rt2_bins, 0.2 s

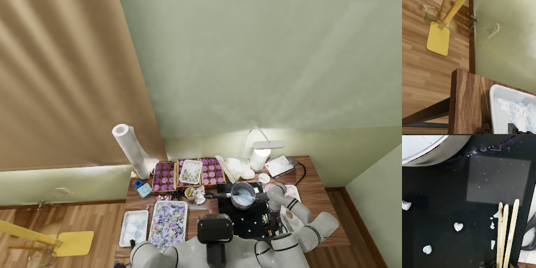R 147 -324 85, -33 -3 -94, 11 -99 -1, 31. L 131 456 29, 52 44 -73, 81 1 58, 29. Camera -88 34 1276, 63 0 -78, -4 -100 -3

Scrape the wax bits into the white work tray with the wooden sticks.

0 128 128 129 128 128 128 255 128 128 127 128 128 128 255
